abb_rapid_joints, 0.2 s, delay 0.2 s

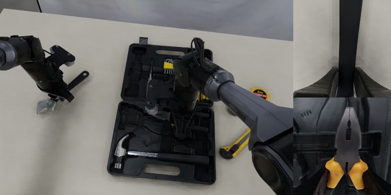R joints 29 126 -95 1 63 -56, 349 -30 60, 2 1 -100, 100 2 2, 43. L joints 4 116 -71 -6 44 41, 388 321 30, 12 -7 -99, -50 -86 0, 20. Camera -7 -2 715, 52 9 -85, 17 -99 0
T_ROB_R: MoveAbsJ [29.4,126.5,-95.5,1.2,62.9,-56.2], vmax, fine, tool0;
T_ROB_R: g_MoveTo 42.6;
T_ROB_L: MoveAbsJ [3.7,116.4,-70.5,-6.0,43.6,41.0], vmax, fine, tool0;
T_ROB_L: g_MoveTo 20.2;

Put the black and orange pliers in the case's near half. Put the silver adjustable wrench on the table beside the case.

T_ROB_R: MoveAbsJ [29.6,127.4,-93.7,1.7,60.8,-56.3], vmax, fine, tool0;
T_ROB_R: g_MoveTo 0.0;
T_ROB_L: MoveAbsJ [4.1,117.8,-69.3,-6.3,43.0,41.7], vmax, fine, tool0;
T_ROB_L: g_MoveTo 0.0;
